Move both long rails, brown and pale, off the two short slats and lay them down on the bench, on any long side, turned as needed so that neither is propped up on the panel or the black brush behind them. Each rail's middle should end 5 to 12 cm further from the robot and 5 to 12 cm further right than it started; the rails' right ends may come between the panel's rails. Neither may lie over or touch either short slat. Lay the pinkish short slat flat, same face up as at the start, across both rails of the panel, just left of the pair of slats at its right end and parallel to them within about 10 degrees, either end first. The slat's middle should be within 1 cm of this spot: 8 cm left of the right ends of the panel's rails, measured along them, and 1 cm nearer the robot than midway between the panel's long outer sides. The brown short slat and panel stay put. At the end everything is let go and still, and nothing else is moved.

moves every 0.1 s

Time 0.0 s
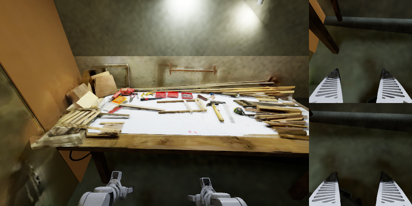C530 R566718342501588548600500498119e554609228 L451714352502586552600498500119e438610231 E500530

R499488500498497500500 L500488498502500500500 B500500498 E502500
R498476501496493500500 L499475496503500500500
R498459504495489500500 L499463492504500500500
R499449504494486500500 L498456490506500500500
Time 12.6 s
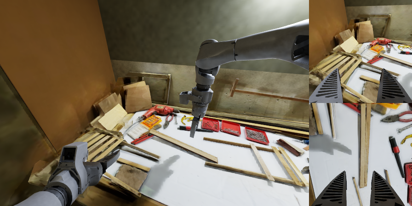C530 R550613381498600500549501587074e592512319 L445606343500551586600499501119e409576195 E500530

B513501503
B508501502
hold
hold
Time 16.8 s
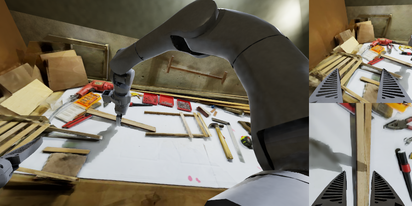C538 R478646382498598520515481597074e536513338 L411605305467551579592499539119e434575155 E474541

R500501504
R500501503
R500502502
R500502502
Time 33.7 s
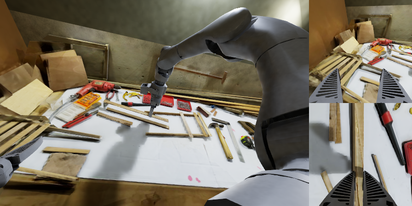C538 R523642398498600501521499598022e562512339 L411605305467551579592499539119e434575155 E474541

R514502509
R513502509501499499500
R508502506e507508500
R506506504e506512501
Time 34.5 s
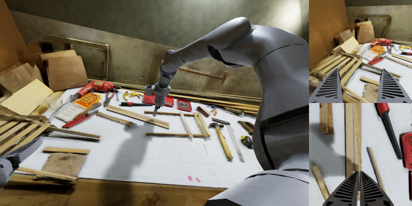C538 R529645401499600502521498598001e566516339 L411605305467551579592499539119e434575155 E474541

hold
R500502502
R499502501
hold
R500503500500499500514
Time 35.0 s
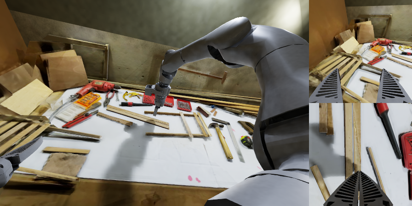C538 R529645402499600502521498598002e566516339 L411605305467551579592499539119e434575155 E474541

R501504499499499500514
R503505499499499500510
R504505500
R504505499499500500515
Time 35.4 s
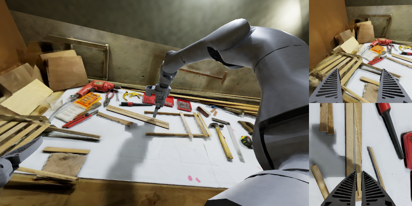C538 R530646401498600501520499598016e566517339 L411605305467551579592499539119e434575155 E474541

R504504499499500500515
R504504500499499500508
R504504500
R504504500
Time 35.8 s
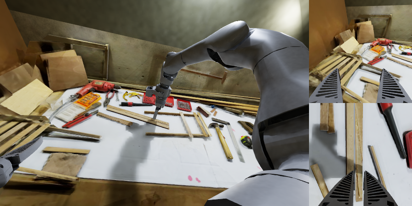C538 R531647400498600500520501598027e566518339 L411605305467551579592499539119e434575155 E474541

R504504500
R503503500
R502504500e502507500
R502504500e502508500
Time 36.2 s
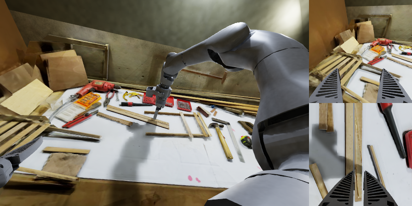C538 R531648401498600500520500598027e567519339 L411605305467551579592499539119e434575155 E474541

R502505498
R502505499
R501504500
R500503501
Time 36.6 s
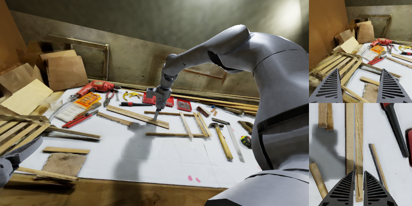C538 R532649400498600499520501598027e567520339 L411605305467551579592499539119e434575155 E474541

R500503502
R500503502
R499502502
R499501502
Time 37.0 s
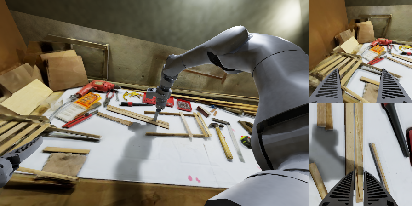C538 R532650400498600499520501598027e567520340 L411605305467551579592499539119e434575155 E474541

R499501502
R499501502
R499501502
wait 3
R500501500
R500502500
R500503500
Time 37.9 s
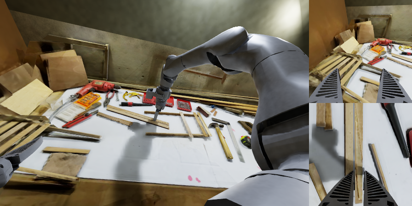C538 R532650400498600500520501598027e567521340 L411605305467551579592499539119e434575155 E474541

R500503501
R500502500
R500502500
R500503499
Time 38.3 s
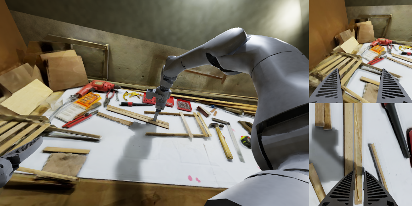C538 R532651401498600500520501598027e567522340 L411605305467551579592499539119e434575155 E474541

R500502499
R500502499
R500503499
R500502499
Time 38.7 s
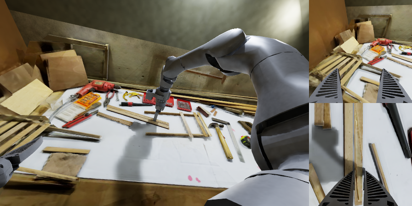C538 R532652400498600500520501598027e567522340 L411605305467551579592499539119e434575155 E474541

R500501499
R499501498
R499502498
R500502498
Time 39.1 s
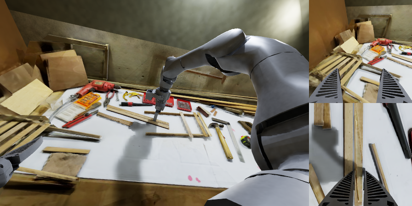C538 R532652401498600500519500598027e567522340 L411605305467551579592499539119e434575155 E474541

R500502499
R500502499
R500502499
hold
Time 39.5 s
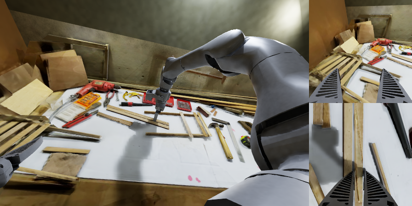C538 R532653400498600500519500598027e567523340 L411605305467551579592499539119e434575155 E474541

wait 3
R499500499499500500495
R499500499499500500495
R499500500500500500490
R500500500500500500490
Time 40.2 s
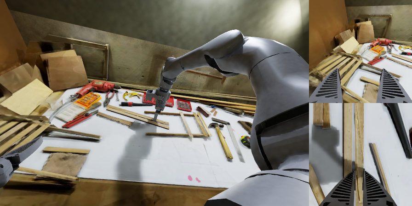C538 R532653400498600500520501598021e566523340 L411605305467551579592499539119e434575155 E474541

R500500499500500500490
R500500499499500500495
R500500499499500500495
R500498500500500500495
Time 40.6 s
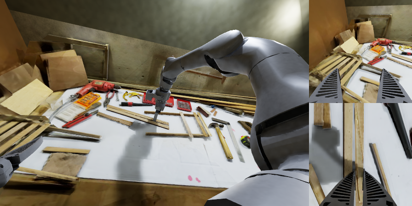C538 R532653400498600499520501598021e566523340 L411605305467551579592499539119e434575155 E474541

R500495500500500500505
R500492500
R501490501
R502493500
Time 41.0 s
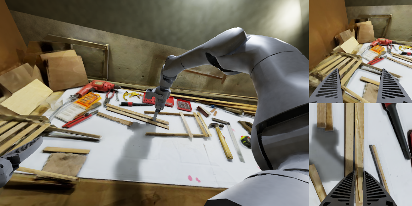C538 R531651400498600499519501598021e567521340 L411605305467551579592499539119e434575155 E474541

R503497500
R504499500
R504499501
R503499501
R503499501
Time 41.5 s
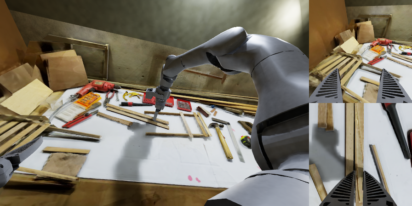C538 R531650400498600499519502598021e567521340 L411605305467551579592499539119e434575155 E474541

R502499501
hold
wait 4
R505501502
R510502505
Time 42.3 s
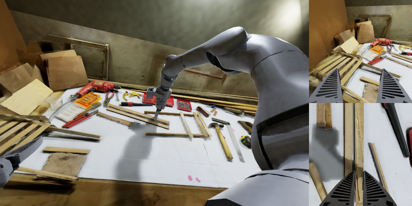C538 R533650401498600499520501598021e567521340 L411605305467551579592499539119e434575155 E474541

R510504505
R508507503
R504508500
R501508498
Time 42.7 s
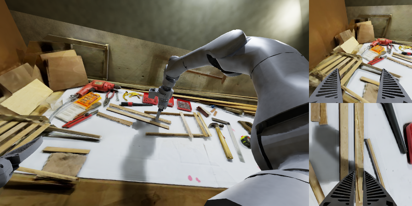C538 R536651403498600499520501598021e568522340 L411605305467551579592499539119e434575155 E474541

R500507498
R499505499
R499504499
R498503498
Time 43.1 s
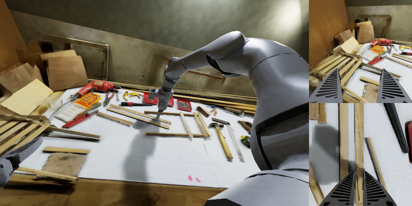C538 R536652402498600499520501598021e568523340 L411605305467551579592499539119e434575155 E474541

R498502499500499500514
R498502499500499500510
R498502498500499500506
R499502498
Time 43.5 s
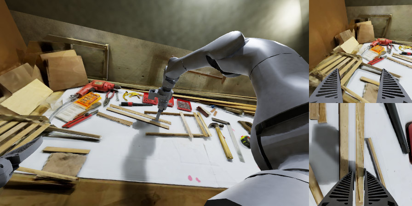C538 R536652402499600499519501598030e568523340 L411605305467551579592499539119e434575155 E474541

R499502499
hold
R500492500
R499483501
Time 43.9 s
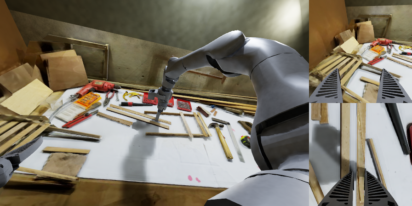C538 R535651402498600499519501598030e568522340 L411605305467551579592499539119e434575155 E474541

R490477498
R481475496
R474476494500500501507
R472478494500500501507
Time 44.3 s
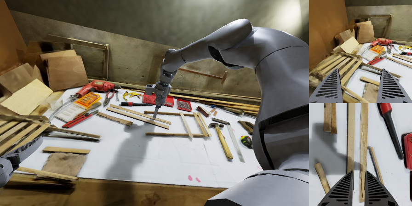C538 R529643400499600499518501598034e566517339 L411605305467551579592499539119e434575155 E474541

R483486497
R493494499
R498498499
R498499499
R498498499
R498498499
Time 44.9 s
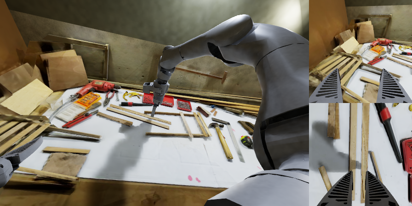C538 R526641400499600499518501598036e565515339 L411605305467551579592499539119e434575155 E474541

R498499499
hold
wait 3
R494500503501500499500e494502501
R477500509503500498500e479509504
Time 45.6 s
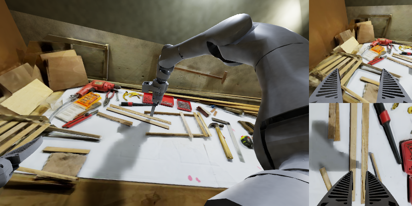C538 R523640401499600501519500598036e561516340 L411605305467551579592499539119e434575155 E474541

R454502513504500497500e460520505
R433508505503501497500e444531503
R421515489502502498500e436538497
R417522471499503499500e436542490
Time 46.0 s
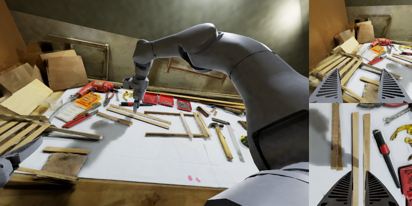C538 R493641401499600505521495598036e542526340 L411605305467551579592499539119e434575155 E474541

R425525457496503500500e442541484
R439524453495503501500e455535482
R465518466496503501500e474523487
R490511486e490511494
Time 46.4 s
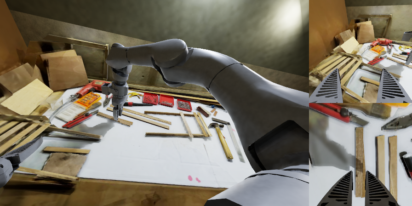C538 R472647386497600499525502597036e525537334 L411605305467551579592499539119e434575155 E474541

R501505498
R503502501
R503502501
R502502500
R502502500
R501502500
hold
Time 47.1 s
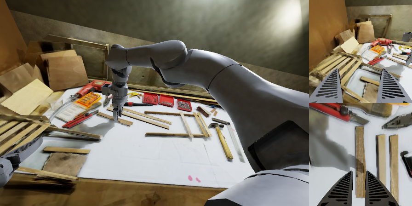C538 R472648386498600499526501597036e525538334 L411605305467551579592499539119e434575155 E474541

hold
hold
hold
R501506500501500499514
R502512500501500499514
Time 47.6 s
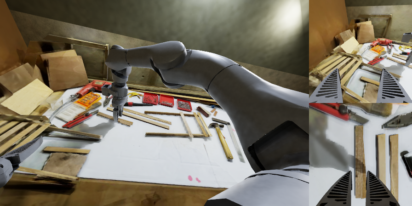C538 R473649386498600500526501597045e525539334 L411605305467551579592499539119e434575155 E474541

R501511499500501499508
R499508500
R499504501
R500502501e501499501
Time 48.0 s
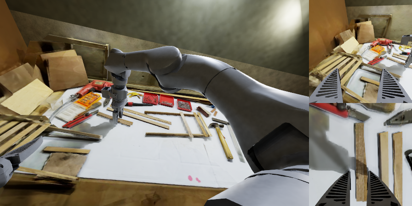C538 R473652386499600499527501596049e523542332 L411605305467551579592499539119e434575155 E474541

R500501502
R497498503
R497498502500499501495
R499499502500499501495
